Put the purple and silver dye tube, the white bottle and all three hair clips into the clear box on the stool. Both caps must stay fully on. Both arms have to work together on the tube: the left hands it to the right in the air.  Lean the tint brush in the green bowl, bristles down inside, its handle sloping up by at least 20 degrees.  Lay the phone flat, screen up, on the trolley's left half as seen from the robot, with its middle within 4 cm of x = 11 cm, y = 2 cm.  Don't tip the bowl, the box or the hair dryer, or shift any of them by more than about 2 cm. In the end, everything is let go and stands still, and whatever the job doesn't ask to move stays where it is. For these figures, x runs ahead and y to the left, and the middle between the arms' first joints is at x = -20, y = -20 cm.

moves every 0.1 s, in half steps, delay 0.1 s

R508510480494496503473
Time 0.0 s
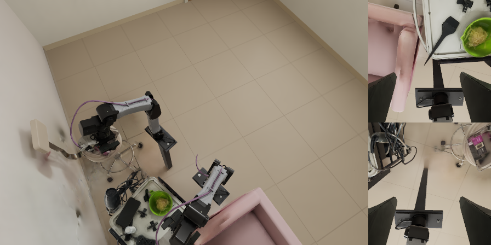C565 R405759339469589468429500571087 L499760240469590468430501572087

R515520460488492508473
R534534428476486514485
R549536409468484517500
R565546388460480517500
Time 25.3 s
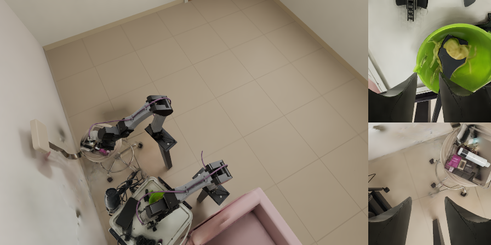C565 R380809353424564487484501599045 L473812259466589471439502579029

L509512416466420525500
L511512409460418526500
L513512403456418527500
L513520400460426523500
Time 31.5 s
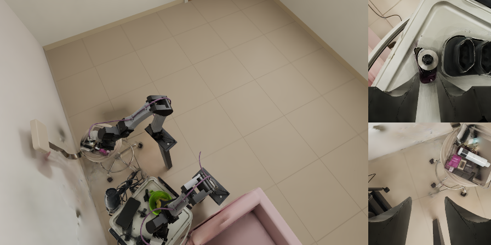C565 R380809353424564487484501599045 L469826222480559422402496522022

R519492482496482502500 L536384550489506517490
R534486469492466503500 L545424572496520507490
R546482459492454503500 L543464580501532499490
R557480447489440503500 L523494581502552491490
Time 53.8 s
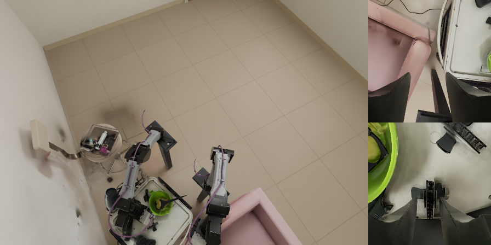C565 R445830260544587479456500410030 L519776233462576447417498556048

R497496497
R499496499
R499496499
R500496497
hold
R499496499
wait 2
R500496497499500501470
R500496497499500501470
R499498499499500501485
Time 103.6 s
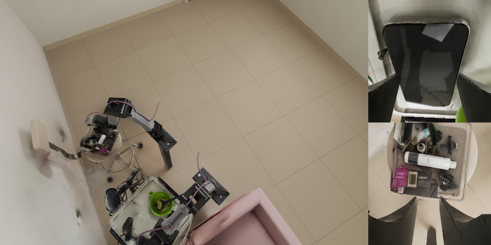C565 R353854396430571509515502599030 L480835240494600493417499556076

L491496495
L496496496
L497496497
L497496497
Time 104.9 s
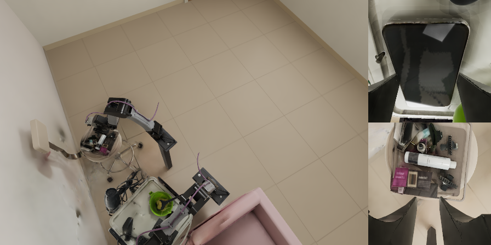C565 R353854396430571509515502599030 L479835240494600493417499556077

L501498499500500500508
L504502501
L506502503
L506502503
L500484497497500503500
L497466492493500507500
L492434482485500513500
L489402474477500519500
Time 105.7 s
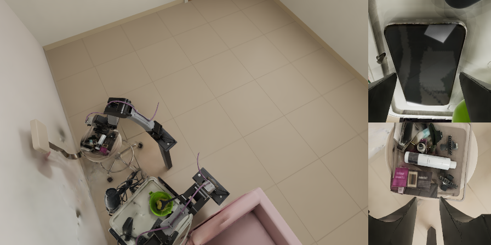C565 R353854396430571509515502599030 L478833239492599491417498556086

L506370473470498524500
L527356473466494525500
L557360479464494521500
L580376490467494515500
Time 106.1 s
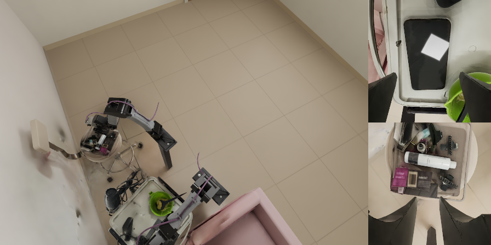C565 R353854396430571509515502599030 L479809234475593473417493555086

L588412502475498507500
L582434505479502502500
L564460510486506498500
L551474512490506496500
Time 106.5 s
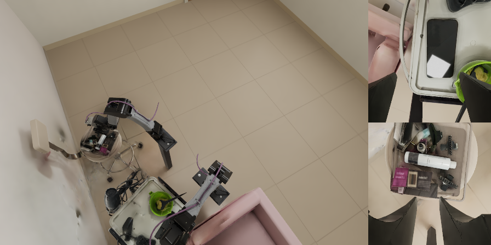C565 R353854396430571509515502599030 L490793233469586460416495554086

L533494511496506496500
L523508510500504494500
L517514511503502494500
L515516511504502496500
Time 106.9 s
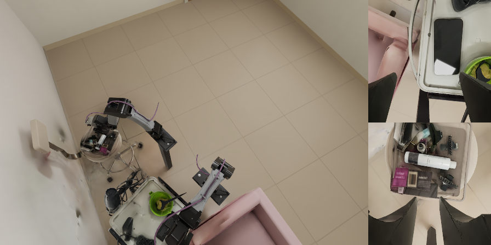C565 R353854396430571509515502599030 L492791233469585458417498556086

L515516511
L515516511
L510510509
L506502505
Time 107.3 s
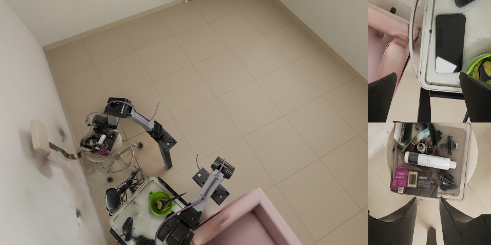C565 R353854396430571509515502599030 L494793234470586459418498557086

hold
hold
hold
hold
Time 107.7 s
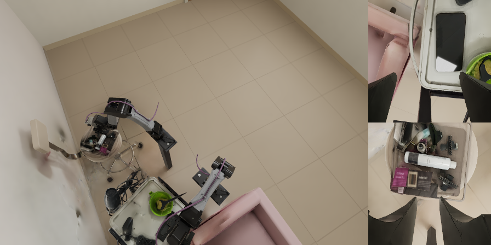C565 R353854396430571509515502599030 L494792234470586459418498557086

hold
hold
hold
hold
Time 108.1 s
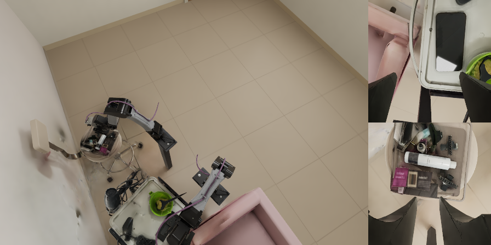C565 R353854396430571509515502599030 L494793234470586459418498557086

hold
hold
hold
hold
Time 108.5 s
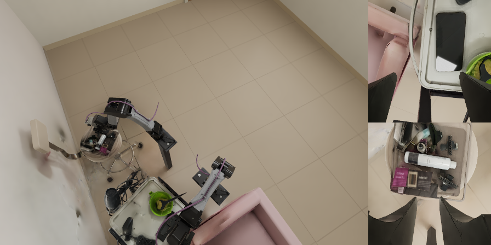C565 R353854396430571509515502599030 L494793234470586459418498557086

hold
hold
hold
hold
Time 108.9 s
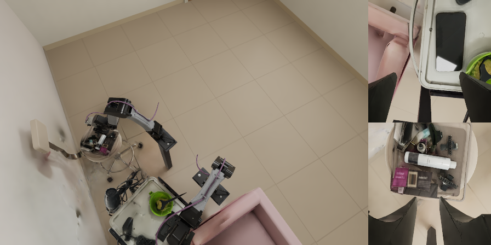C565 R353854396430571509515502599030 L494793234470586459418498557086

done
